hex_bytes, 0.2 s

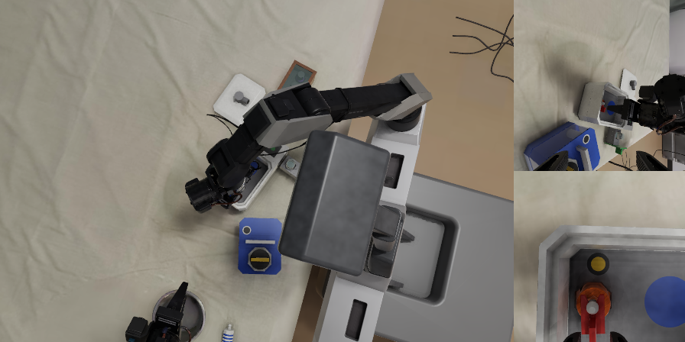R -55 963 128, -1 100 1, 56 -1 83, 18. L -148 788 -111, 21 64 73, 19 -76 62, 45. Camera 1062, 0 98 18, 100 0 0

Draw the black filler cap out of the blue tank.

75579E6618478C96DDCCE80080080080080080081B
